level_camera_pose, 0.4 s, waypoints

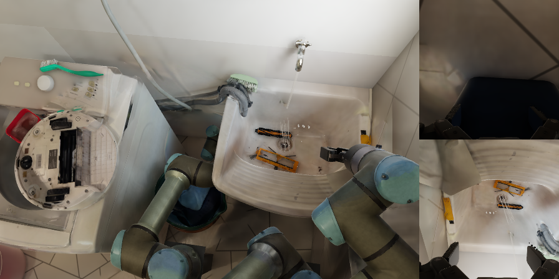R 278 781 253, 6 88 46, -99 -1 13, 88. L -51 1820 583, 35 92 -20, 20 13 97, 87. Camera 1929, -10 93 36, 99 11 0
R569695313506588546401499513088 L487955396535592480520513597087

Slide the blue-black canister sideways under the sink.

L492957394535592481522511597087
